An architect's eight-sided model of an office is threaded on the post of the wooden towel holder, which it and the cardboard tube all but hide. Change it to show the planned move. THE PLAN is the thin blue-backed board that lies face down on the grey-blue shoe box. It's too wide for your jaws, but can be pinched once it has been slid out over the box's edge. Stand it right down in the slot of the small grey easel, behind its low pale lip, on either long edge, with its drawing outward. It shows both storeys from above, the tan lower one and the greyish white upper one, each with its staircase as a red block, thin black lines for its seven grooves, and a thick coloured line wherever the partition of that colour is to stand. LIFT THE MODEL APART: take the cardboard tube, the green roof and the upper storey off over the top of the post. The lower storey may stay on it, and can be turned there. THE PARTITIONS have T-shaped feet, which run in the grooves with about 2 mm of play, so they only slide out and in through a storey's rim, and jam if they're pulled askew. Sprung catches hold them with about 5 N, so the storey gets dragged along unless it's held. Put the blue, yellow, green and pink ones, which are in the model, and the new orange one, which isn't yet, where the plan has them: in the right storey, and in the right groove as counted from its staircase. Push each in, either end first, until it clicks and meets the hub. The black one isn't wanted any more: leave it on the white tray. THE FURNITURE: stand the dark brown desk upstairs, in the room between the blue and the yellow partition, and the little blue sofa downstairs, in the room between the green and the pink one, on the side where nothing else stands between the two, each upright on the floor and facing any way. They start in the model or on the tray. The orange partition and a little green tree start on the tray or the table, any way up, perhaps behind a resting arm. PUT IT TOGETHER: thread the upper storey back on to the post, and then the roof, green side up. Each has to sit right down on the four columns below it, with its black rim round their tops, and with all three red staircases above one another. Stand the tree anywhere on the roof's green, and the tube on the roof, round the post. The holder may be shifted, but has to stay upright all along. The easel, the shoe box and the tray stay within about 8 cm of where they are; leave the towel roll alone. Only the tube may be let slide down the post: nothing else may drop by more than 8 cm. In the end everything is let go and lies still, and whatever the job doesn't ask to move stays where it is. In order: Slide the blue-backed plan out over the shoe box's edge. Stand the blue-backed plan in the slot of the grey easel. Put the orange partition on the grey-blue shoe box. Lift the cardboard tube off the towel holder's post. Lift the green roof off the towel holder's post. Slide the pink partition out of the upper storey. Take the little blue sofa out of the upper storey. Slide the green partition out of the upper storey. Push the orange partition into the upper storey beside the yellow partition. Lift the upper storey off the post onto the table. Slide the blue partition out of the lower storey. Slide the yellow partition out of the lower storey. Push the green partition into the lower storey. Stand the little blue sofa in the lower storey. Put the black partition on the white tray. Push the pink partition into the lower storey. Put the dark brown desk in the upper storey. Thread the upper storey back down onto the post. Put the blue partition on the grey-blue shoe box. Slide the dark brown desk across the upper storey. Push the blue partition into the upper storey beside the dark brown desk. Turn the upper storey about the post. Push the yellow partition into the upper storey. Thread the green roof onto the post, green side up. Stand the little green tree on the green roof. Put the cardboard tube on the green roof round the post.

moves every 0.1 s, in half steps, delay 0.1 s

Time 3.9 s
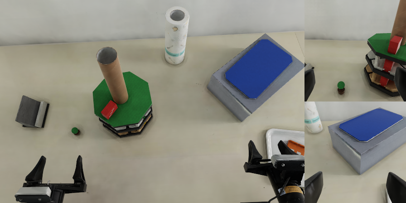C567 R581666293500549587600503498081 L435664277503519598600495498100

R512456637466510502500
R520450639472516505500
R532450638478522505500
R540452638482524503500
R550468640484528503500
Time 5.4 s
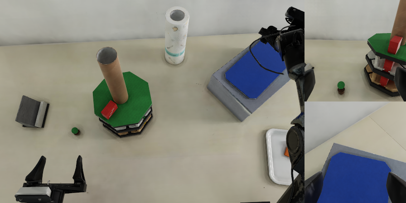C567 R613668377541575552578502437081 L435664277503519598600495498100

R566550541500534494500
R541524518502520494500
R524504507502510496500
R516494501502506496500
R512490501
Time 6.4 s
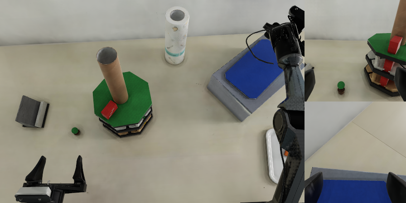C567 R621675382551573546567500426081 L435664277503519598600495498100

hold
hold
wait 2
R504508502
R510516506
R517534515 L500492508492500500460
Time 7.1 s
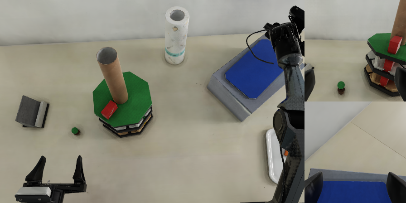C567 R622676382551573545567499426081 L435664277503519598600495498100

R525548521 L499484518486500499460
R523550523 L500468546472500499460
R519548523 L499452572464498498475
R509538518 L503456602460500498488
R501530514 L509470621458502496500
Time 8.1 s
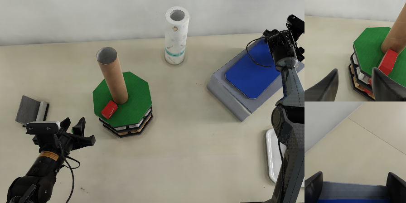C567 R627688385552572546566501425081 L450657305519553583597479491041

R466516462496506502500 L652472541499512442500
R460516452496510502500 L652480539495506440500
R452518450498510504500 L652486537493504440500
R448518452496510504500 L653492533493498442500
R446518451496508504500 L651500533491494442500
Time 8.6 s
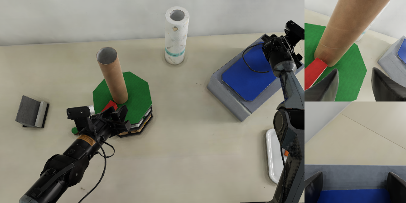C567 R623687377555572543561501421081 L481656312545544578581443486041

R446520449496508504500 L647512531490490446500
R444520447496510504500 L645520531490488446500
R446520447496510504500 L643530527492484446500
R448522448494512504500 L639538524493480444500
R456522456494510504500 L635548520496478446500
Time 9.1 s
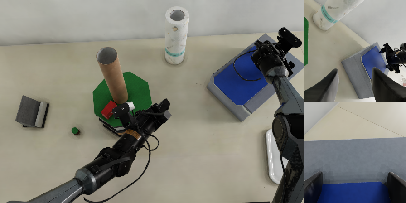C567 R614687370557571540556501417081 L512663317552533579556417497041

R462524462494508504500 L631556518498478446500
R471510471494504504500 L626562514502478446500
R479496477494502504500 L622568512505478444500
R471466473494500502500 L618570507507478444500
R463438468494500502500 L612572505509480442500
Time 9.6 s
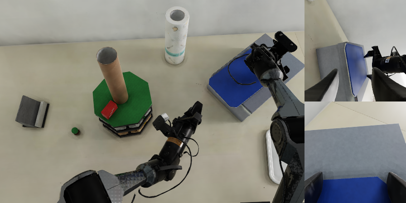C567 R611686366558572537553501415081 L539680320549514586523403503041

R455430468 L586556504508484452500
R453438472 L562540503506488462500
R465462480 L532518503505492476500
R476482489 L512502503503494486500
R484492493 L502496500502496494500
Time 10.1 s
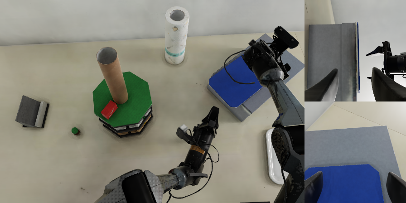C567 R605676362559572536553499415081 L551690320544500590501400500041

R488494495 L502496500
R490494496 L502496498
R490494496 L502498498
R490494498
R492498498
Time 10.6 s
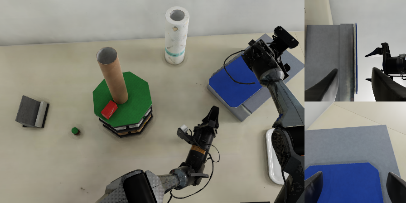C567 R604675361558573536553500415081 L551689320543499590499400499041

R496500500
hold
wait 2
R507498522500494500500
R514494547500488500500
R519494565500482500500
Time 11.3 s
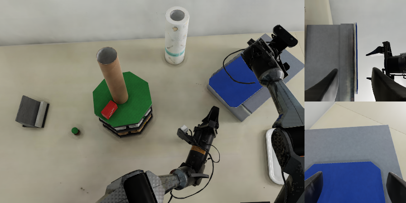C567 R603673364557573538556500417081 L551689320543499590499400499041

R527502571500482500500
R522510549498488500500
R513512529500492500500
R507512512
R506512508
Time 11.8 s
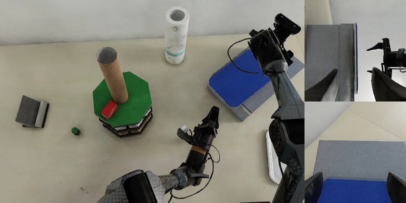C567 R606672372554573542562499422081 L551689320543499590499400499041

R506512508
R506512506
R506512504
R504508502
R502506500
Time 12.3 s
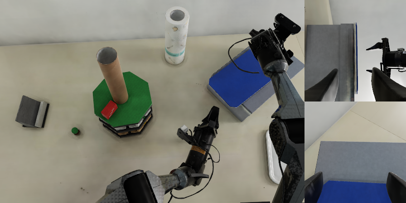C567 R607673373553573543562500422081 L551689320543499590499400499041

hold
hold
R506510500
R512518503498504500500
R522536507
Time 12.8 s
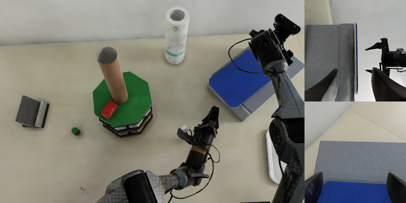C567 R607675373553573542563500422081 L551689320543499590499400499041

R530548509500506500500
R530548511
R526546509502506498500
R516538507
R508532504
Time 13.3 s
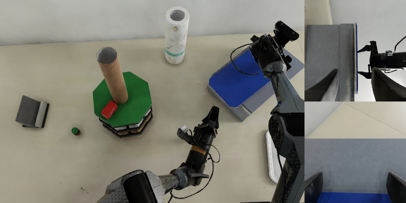C567 R612685374554574540560499420081 L551689320543499590499400499041

R504522502
R504514502
R496506496
R486508489
R471508477 L500498498
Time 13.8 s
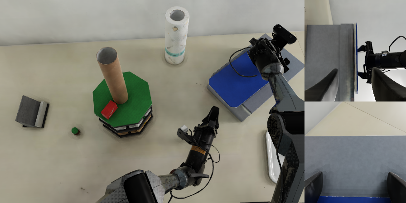C567 R612688374555573541560500420081 L551689320543499590499400499041

R458508466 L498496496500496500500
R456510464 L496494496500494500500
R457510470 L496492496500492500500
R469494479 L498492498
R479480485 L498494500
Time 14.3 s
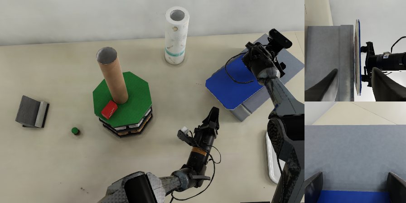C567 R607687370555572541560500420081 L551689319540499592500400499041

R473452481 L498496500
R465424474 L498496502
R461416472 L500496500
R459420474
R471444481
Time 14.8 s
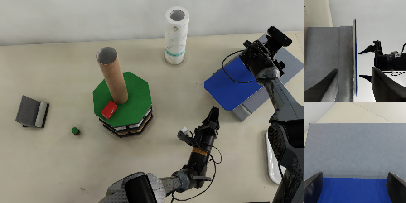C567 R602678366555573540559499420081 L551689319539499592500400499041

R482466489
R490478494
R494482496
R494482496
R494482498
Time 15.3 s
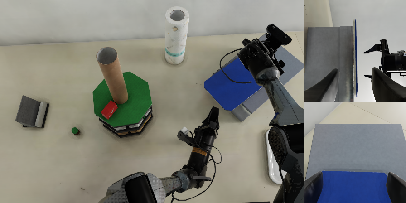C567 R600676365555573540559499420081 L551689319539499592500400499041

R494484498
R496488500
R498494500
R498498500
hold
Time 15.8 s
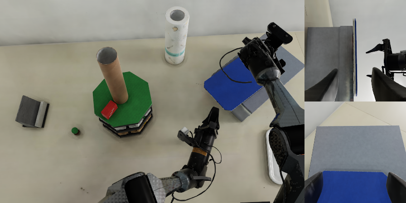C567 R600674365555573540559500419081 L551689319539499592500400499041

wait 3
L504498510
L509496516500498498500
L514498535500496500500
L520508549498494502500
L517520559496496504500
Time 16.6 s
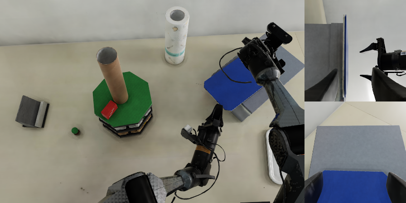C567 R600674365555573540559500419081 L555684322538496592496400497041

L515526563494498506500
L513528561496498506500
L513526557496500506500
L510526545496500506500
L506526534496500506500
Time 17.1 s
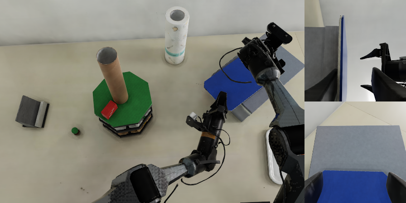C567 R600674365555573540559500419081 L558684333537496593496400497041

L501526516496500506460
L498526504496500506460
R500482500504500502500 L496526500496502506476
R500464498508500502500 L496526502496502504495
R500428494516498503500 L496524502
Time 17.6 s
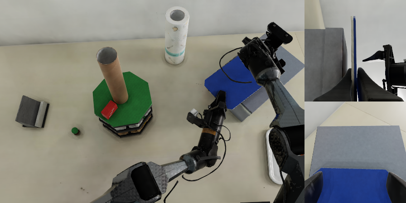C567 R599672364555573541559501419081 L559685335536497593498400498005

R500400492522498503500 L498520502
R500408490520498503500 L498508502
R500428490516500501500 L496498502
R500464494508500500500 L498472502
R502488498 L498446502
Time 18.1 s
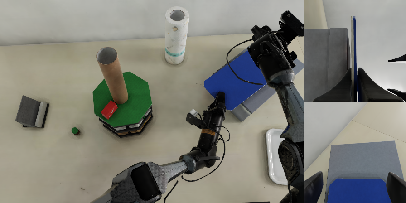C567 R599655363553568551559513421081 L559686334537499593499400500005

L496440504
L494450504
L494476504
L496496504
L496504504
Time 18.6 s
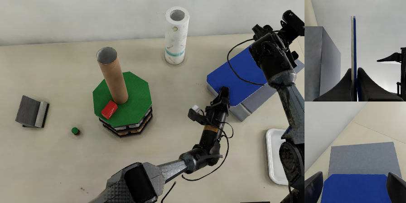C567 R599655363553568551559513420081 L559676334537498593498400499005

L496504504
L496504504
L496502504
L496500504
L496498504
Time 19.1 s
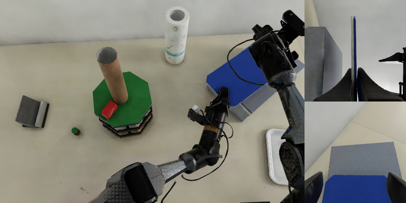C567 R599655363553568551559513420081 L559677334537499593499400500005

L498498504
hold
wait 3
R495500488496492500500
R489498475494484502500
R477500443488464503500
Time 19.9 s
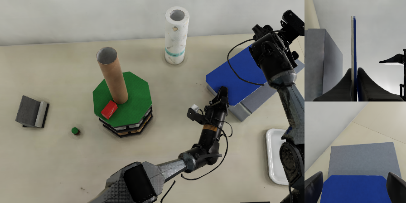C567 R598655360551569552563511423081 L558677335537499593499400500005

R464500418486450505500
R457504396488440503500
R453506386490436504500
R452514378498436500500 L497482512502498496496
R452518376504436498500 L495464526502498492496
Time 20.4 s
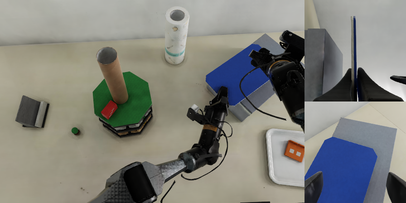C567 R591654340528574561587508451081 L558676335537499593499400499005

R456526376510442496500 L486428551503496484496
R458530376516446495500 L477398571503496476496
R465536382522452491500 L466374579503498472496
R471542387527458487500 L460362578501500470496
R480536413525470489500 L453364570499504472496
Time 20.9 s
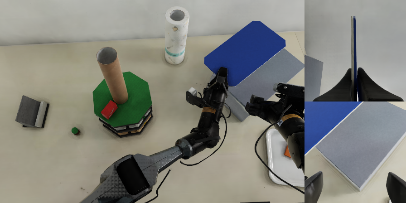C567 R583661313505566575599506488081 L554657349534492594484401498005

R489528437520480491500 L451366564497506472496
R495514470512490495500 L443368555497510474496
R498504490508496498500 L440370549495512474496
L432370539495514476496
L426372533495514476496
